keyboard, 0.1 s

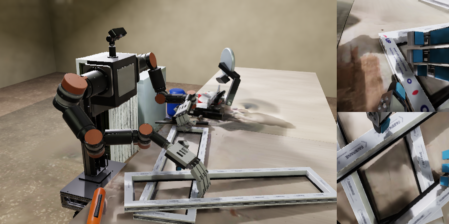R 76 781 1243, -26 95 16, -40 -25 88, 140, tips -101 -34 150, -163 -199 128, -134 -218 125, -103 -233 125. L 136 830 1964, 56 83 -3, 9 -9 -99, 22, tips -99 70 132, -102 120 137, -60 110 119, -34 123 112. Camera 863, 0 34 94, 100 0 0

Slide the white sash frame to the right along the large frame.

R> a1 s4 L> x1
